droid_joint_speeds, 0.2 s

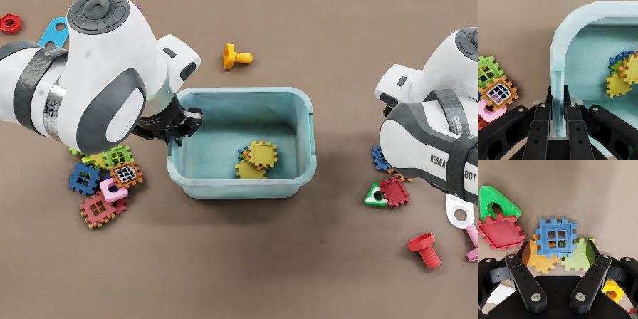R joints 2 10 10 -128 1 138 -90, 522 -283 19, -2 2 -100, 98 21 -2, 77. L joints -20 4 -12 -124 -7 131 -28, 489 130 101, 1 -12 -99, 7 -99 12, 14. Camera 150 0 856, 38 2 -93, 6 -100 1

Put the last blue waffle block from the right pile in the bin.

[-0.02, -0.01, 0.02, -0.03, -0.03, 0.04, 0.02, 0.12, 0.00, 0.00, 0.00, 0.00, 0.00, 0.00, 0.00, 1.00]
